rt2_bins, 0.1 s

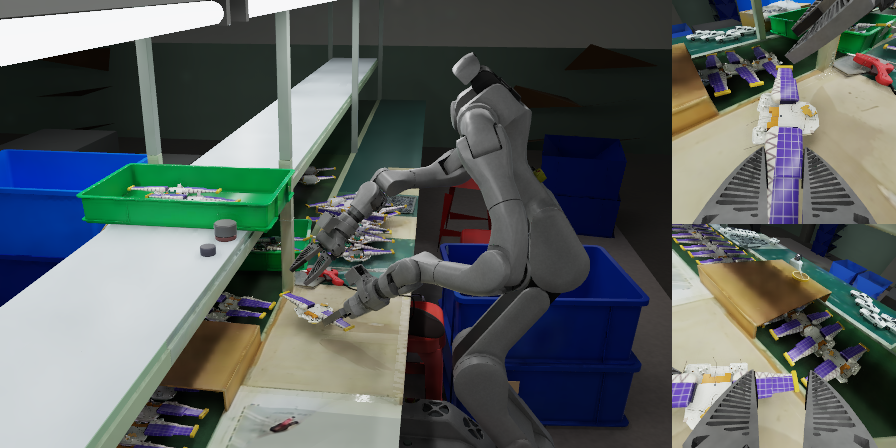R 495 -93 149, 62 41 -67, 69 -69 22, 69. L 375 26 64, 63 -41 -66, -58 -81 -5, 48. Camera 104 1778 1013, 14 -93 -34, -99 -15 0

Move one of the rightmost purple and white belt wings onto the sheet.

0 137 126 123 131 129 115 108 125 125 127 130 128 142 244
